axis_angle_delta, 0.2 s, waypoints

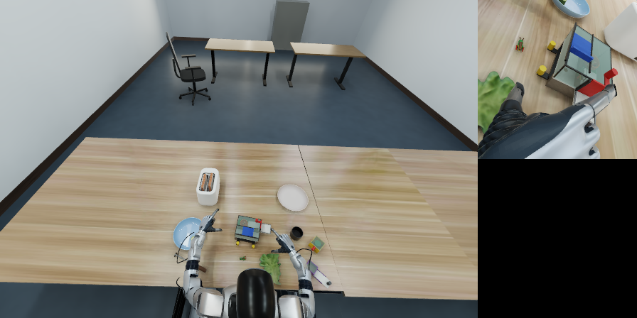R 299 -137 111, 18 81 -56, 89 11 45, 92, tips 19 44 136, 23 160 122, -5 80 89, -20 82 88, -33 86 82. L 379 172 142, 33 -82 -47, 92 18 33, 91, tips -15 46 135, -21 160 121, 7 81 87, 20 83 85, 34 87 79. Camera -50 65 1147, 68 1 -74, 6 -100 3

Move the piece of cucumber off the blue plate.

right position: -1.5 -0.6 0.0; rotation: -0.93 -0.26 0.25 11.8
left position: -1.2 2.1 -0.3; rotation: 0.99 -0.05 -0.16 9.2; gripper: 8.7; thumb: 0.1 0.2 0.0; index: 0.1 -0.2 0.2
